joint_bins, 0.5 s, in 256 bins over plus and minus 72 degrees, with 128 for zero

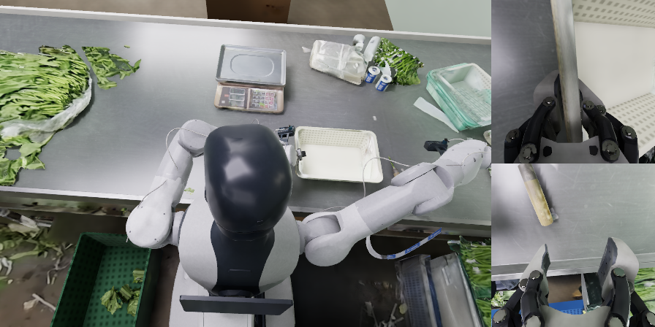R joints -117 47 43 -59 50 -46 43, 301 -736 128, 17 -11 -98, -3 -99 10, 63. L joints -8 -103 20 -80 -95 38 24, 415 -236 63, 50 -44 -75, -6 -88 48, 7. Camera -193 -9 1117, 46 0 -89, 5 -100 2

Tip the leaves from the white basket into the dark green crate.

128 128 128 128 128 128 128 128 128 128 128 128 128 128 128 0
